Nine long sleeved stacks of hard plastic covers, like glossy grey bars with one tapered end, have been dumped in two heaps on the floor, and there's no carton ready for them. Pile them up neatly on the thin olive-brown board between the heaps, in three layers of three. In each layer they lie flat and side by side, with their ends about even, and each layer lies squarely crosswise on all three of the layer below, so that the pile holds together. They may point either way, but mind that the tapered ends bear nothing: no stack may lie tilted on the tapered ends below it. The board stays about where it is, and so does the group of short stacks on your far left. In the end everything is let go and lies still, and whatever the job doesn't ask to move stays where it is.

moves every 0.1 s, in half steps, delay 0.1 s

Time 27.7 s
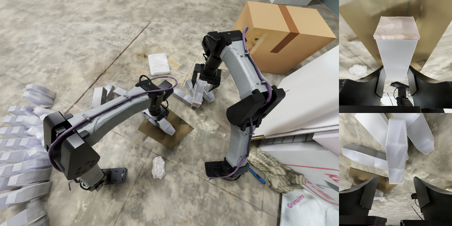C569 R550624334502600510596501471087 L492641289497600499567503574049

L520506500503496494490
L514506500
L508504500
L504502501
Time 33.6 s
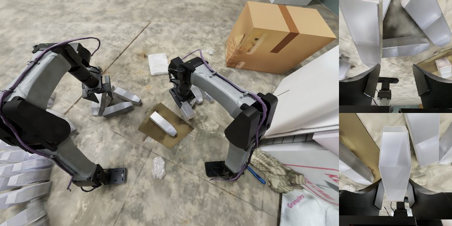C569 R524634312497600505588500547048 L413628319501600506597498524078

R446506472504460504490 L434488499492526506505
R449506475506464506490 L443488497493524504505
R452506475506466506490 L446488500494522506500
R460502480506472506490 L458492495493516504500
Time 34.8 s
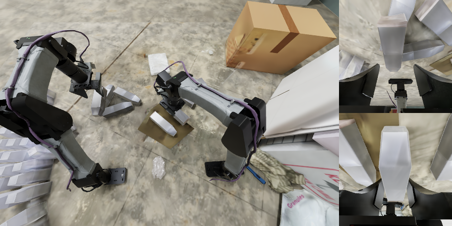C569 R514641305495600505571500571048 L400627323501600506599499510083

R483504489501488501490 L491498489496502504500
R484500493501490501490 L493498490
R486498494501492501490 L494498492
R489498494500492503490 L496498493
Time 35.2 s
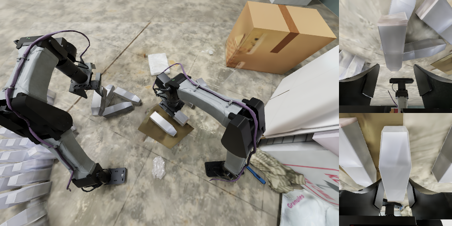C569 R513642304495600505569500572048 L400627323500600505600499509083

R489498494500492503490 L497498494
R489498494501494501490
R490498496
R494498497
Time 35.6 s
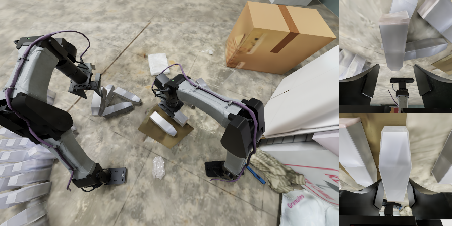C569 R512642303494600505567500574048 L399627322499600504600500509083

hold
L501496501
L501496501
L501496501
L501496501
L500496503
L500496503
L501496501
L500496503
L500496503
L500496503
L500496503
R494512500 L496508504
R487522501501500501490 L492520506
R484532499 L492534506500500500500
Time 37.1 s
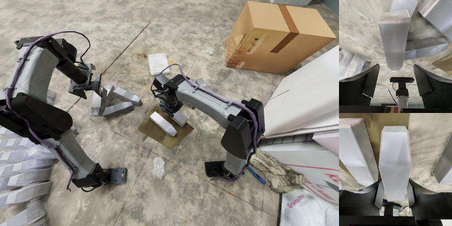C569 R512642303494600505566500575048 L399627321500600503600500509083

R482540493 L493548507
R480540486 L493548513503500500500
R479538482499500496490 L494544514
R482536482 L494536517507502501500
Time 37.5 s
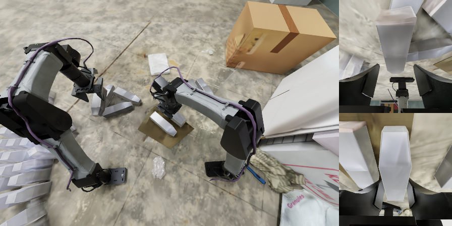C569 R510645302493600506565500576048 L399633320500600499600500510083

R487536485497504494490 L496534513506502500500
R496534487496504493490 L496520513506502500492
R501532490494504494490 L497514511506502500492
R501530493494504494504 L496510510504502501475
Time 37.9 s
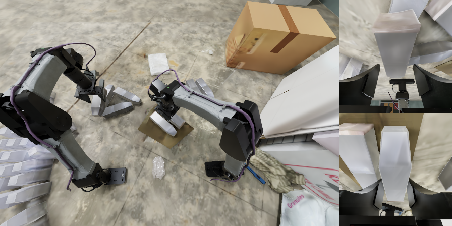C569 R507646301492599507565500576048 L399636320501600499600500510078

R503530494496504493500 L496510510504502501480
R503528494496504493500 L496510510504502501489
R503528494496504493490 L496510510
R503528494496502493490 L497508509
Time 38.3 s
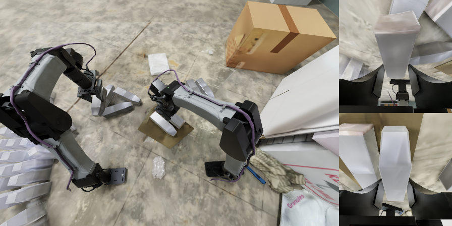C569 R507646301492599507565500576048 L399636320500600500600500510056

R503526494496502493504 L497506506
R504518496497500494514 L499504504503500500480
R503508497500500497507 L500502500500500500480
L500500500500500500488
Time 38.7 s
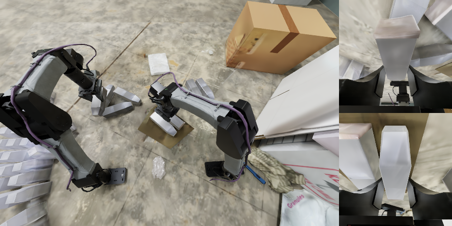C569 R507649300494600504566501575054 L398637321500600501600500509049

L500500500500500500488
L500500500500500500488
hold
hold
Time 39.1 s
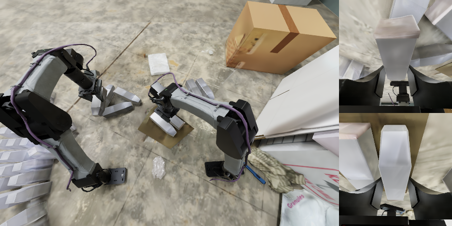C569 R508650299495600504566500575056 L398637321500600501600500509049

R504496501499500499500 L500500497
R509496503 L501500493497500500490
R511478500497500497500 L503484489496500499490
R511462497 L504470484493500499490
R513436499 L503450489496498499490
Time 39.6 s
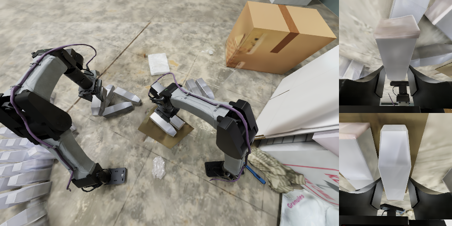C569 R508650299495600504566500575056 L398637321500600501600500509049

R513414501 L504430493
R520408528499498501506 L525440489501490499490
R531414548500496503506 L549462476500484500490
R534438539 L549486467494484497490
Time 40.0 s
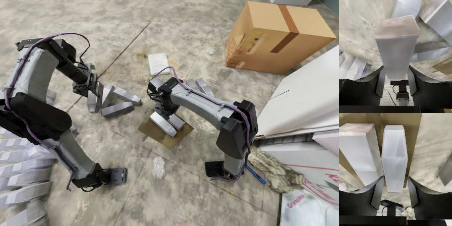C569 R507641302494600506566500575059 L398629322499600505599500511049

R550468546496496499507 L561484470500482500490
R555492549493492499507 L572482476507480501490
R551500559494490500500 L576486471507478501490
R550504566494490500507 L580488473508476500490
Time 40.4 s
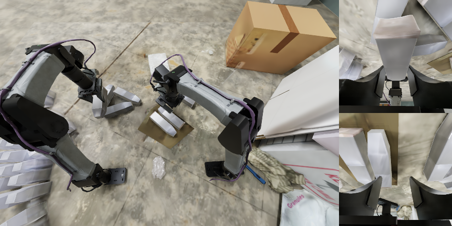C569 R512636311493599509566498575067 L407630315500600500598500517049

R550504563493490501507 L580492476508474500490
R548502562493488501500 L582496468507470499490
R536500538492488503500 L559494483507476499490
R534500534492488503506 L562492483507476499490
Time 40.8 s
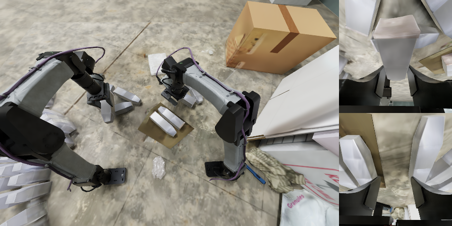C569 R518637321493599510565497576073 L417631309500600500597500525049

R533502532490488504506 L568494480508474500490
R536502544490490504500 L582498466504474499490
R540504548492492506505 L589496461504474499490
R541506544493492504505 L587496466506470500490
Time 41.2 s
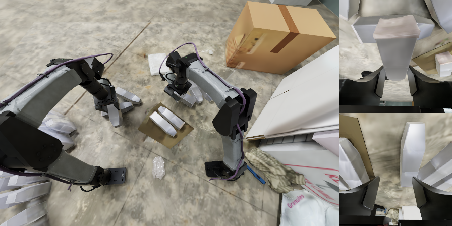C569 R523638331492599510563497578079 L429632303499600500594500534049

R537504537493490504500 L585498466504468499490
R523502520493490504500 L585500466504468499490
R511500508492492506500 L586500464504468499490
R507500496490494504500 L585500463504468499490
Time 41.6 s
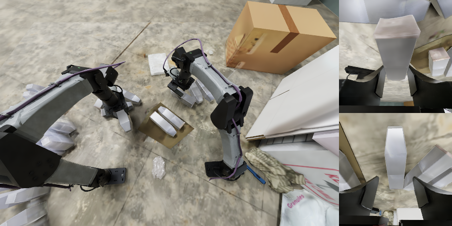C569 R527639338491599511562497578083 L442634296499600500590501544049

R504498496492494506500 L587500463504468499490
R508500494492496503500 L585500463504466499490
R508500494492496503500 L583500464504466499490
R508500494492496503500 L585500463503466497490
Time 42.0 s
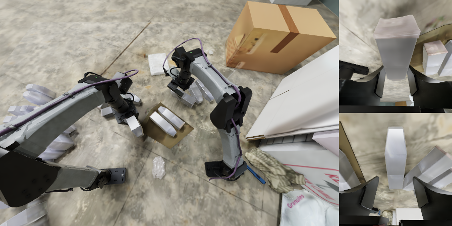C569 R527639338490599511561497579083 L455635288499600500585501553049

R507500496493496504500 L585500463503466497490
R508502494493498504500 L583502461503466497490
R507502496 L579502466503468497490
R503502497 L572500470503470497490
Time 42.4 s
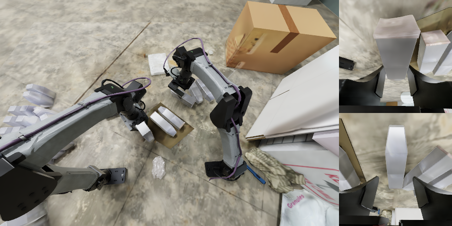C569 R528639338489599508560500580083 L467637281498600500579501562049

L564498478504472496490
L552498481503474497490
L534498489503480497490
L527502490501484499490
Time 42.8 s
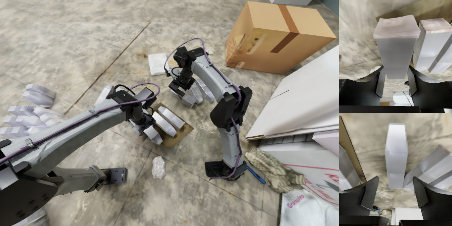C569 R528639337488599506560502580083 L476638277499600501572500569049

L521508490500486500490
L520510489500490500490
L518512487500492500490
L517514489499492501490
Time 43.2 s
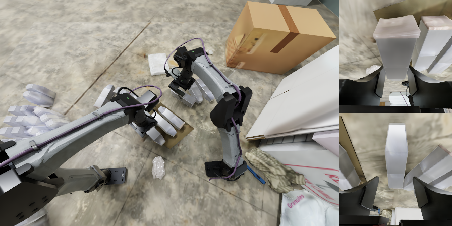C569 R528639337488599506560502580083 L478639276499600501569500572049

L518514490499492501490
L518514490499492501490
L514514491499494501490
L510512493497494503490
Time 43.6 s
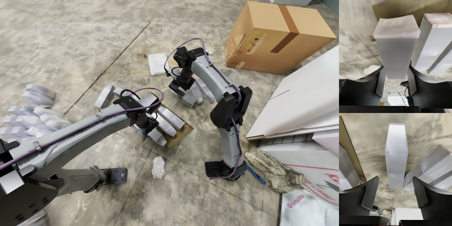C569 R528639337488599506560502580083 L480640275499600501568499574049

L508508494
L507508496
L507508496
L507508496
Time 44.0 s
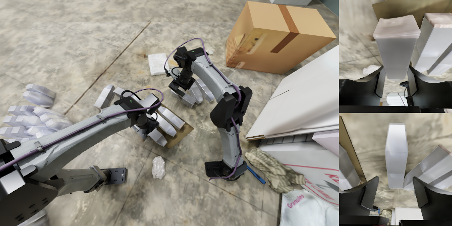C569 R528639337488599506560502580083 L480641275499600501567499575049

L507508496
L504506499
hold
hold
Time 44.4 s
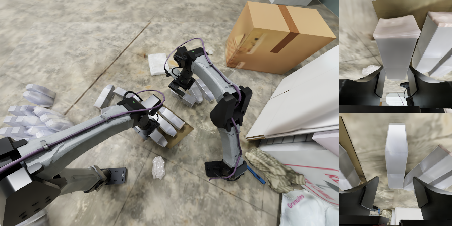C569 R528639337488599506560502580083 L481642274498600500566501575049

L501496501
L501496501
L501496501
L501496501
L501496501
L501496501
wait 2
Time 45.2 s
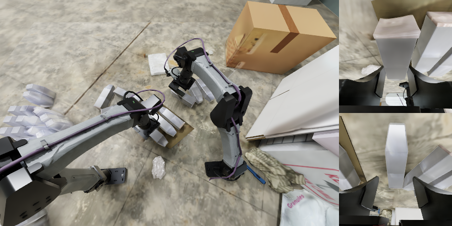C569 R528639337488599506560502580083 L481642274498600500566501576049

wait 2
R501504504 L501510504500502500490
R501510507504500501500 L506522511
R501518507 L510526518
R503526503503502500500 L516526524
R503524503 L520518531504502496490
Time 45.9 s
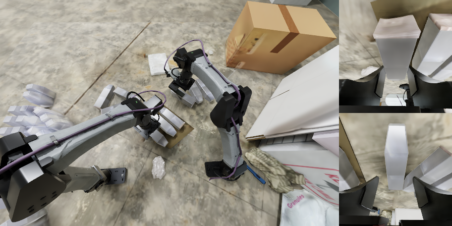C569 R528641337489599506560502580083 L481645274496600498566504575049

R501520504504504501500 L521510532506502494490
R501520504504504501500 L519508530506502494490
R503520503 L516510524504502496490
R503516500 L509510517
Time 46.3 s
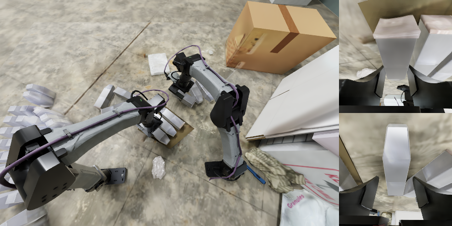C569 R528646337489599505560502580083 L484647277497600499566503575049

R504514499 L506506514
R504502499504504501491 L503504511503502497504
R503488500504504501491 L503502511
R501480504507504501475 L503502511503502497514
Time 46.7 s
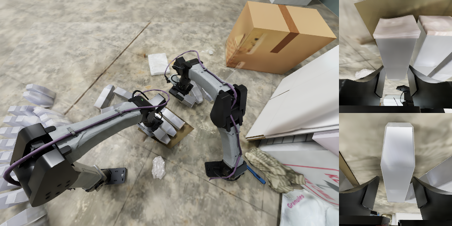C569 R529652336490599504560503580077 L485647278497600499566503575049

R503480503506504500481 L503502511503502497507
R503480503504504501469 L499502504
R501480501504504501479 L494504494499502499500
R503480500504502501487 L490486490496502501500
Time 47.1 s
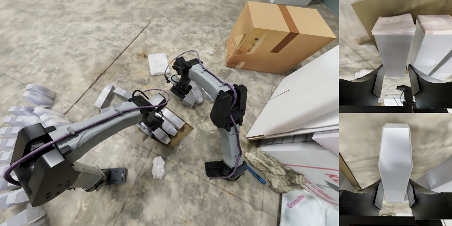C569 R529652336490599504560503580048 L485647279498600500566502575056

R504480496503502500488 L487468487
R506468491500502500488 L482446493
R507456490499500499490 L476428502499504501500
R504442490496500499490 L452436517500514500500
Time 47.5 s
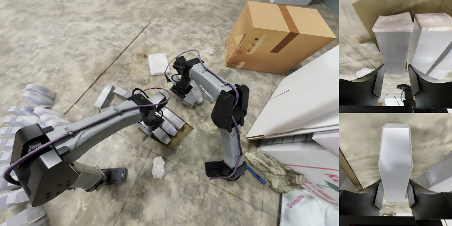C569 R529650336489599505561502579049 L485644279498600500567502574056

R506428489 L429452529501522499500
R507436487494502497490 L427470520500522500500
R506456475490512496490 L424480520500528500506
R504468467486524494490 L424482520501532501506
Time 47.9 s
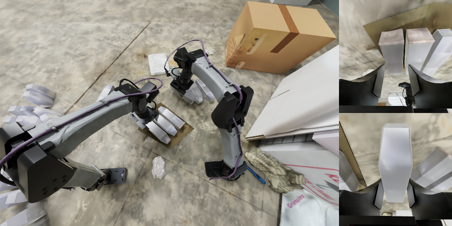C569 R528640338487599509561500579049 L479640286499600502571499571056

R500470469489530494490 L422482522501534501500
R490476470491534494490 L417482527503536500500
R486492463489536494490 L415484532503538500500
R479496459489536494490 L420484533503538500500
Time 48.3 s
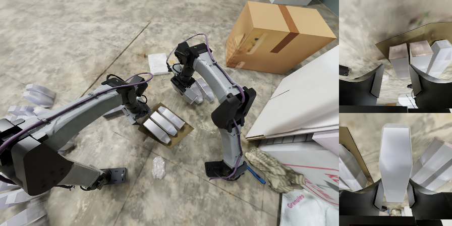C569 R527634336488599510573502569049 L466639293500600503581499559061

R471494455491536494490 L421486534503540500506
R471492452493536496490 L420492533501540501506
R477490449493536496490 L422500530497540503500
R479486451496538496490 L421506529496540504500
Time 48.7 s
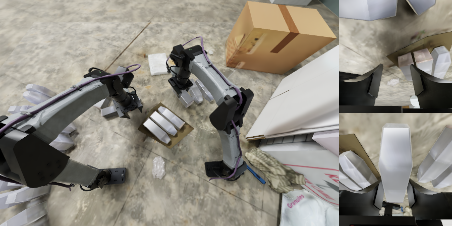C569 R523634330491599508584503555049 L453637301501600508589496546067

R476484456499540496490 L421506529494540503500
R474486461500538497490 L421504526494538503500
R473488462500538497490 L420504524494538503507
R473490462500538497490 L421504523493540501507
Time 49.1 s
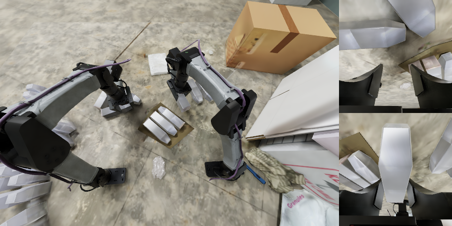C569 R520633324494600507591503541049 L442638308501600509594496533067

R474490463500538497490 L425504519493538501500
R473490462500538497490 L425504522493538501500
R473490462501540496490 L424504520492538500500
R474490463501538496490 L427504520492538500500
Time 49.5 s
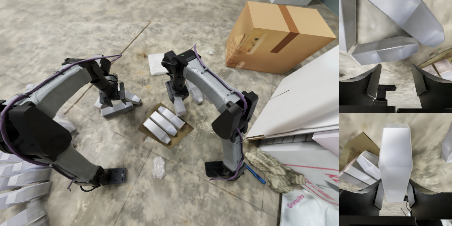C569 R515632317497600507598502521049 L428638317500599511599498515073

R476490462501538496490 L427506520492538500506
R476490462501540496490 L428506519491538497506
R479490462501538496490 L435506517491538497500
R476490456501540496490 L434506519491536497500
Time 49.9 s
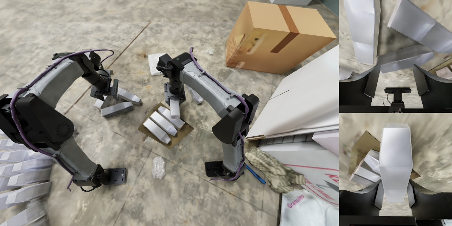C569 R511631312499600508600501503049 L414638325499599512600501499079

R474490452501544496490 L435508517490538496500
R479492459501538496490 L451508510490532493500
R479490456501542496490 L452510512491532494505
R477490452503546494490 L452508514493532493505
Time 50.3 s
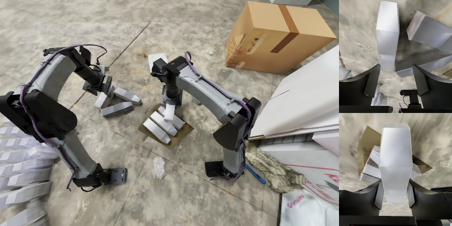C569 R506629306501600508599500486049 L403638331499599514599503486079

R476490445501552493490 L469508511494524494500
R473488439501554493490 L487510499493516493500
R487492453500540492490 L506510483490510490500
R493494456499540490490 L511508483491506492500
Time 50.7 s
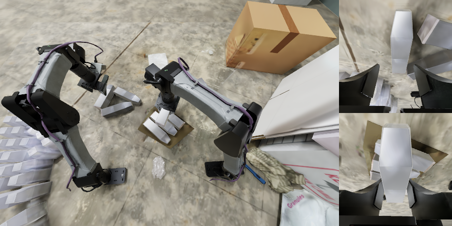C569 R498628299502599511592502462049 L395638336499599515597505474083

R498496459499538490490 L513510484493504490500
R498496459499536490490 L514510486491502492500
R503496463499526490490 L514510486491502492500
R507500467499520490490 L511510486493500493500
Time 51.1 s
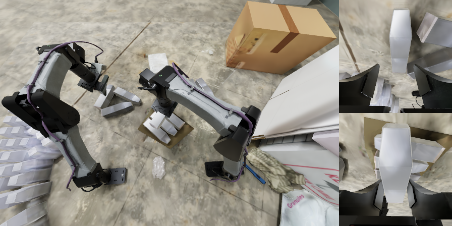C569 R494627295503599511584503446049 L396638335500599514596504473083

R513504470497518489490 L507508490494500494500
R513508470497516489490 L506504494
R510508470499514490490 L503504494
R508508469499512490490
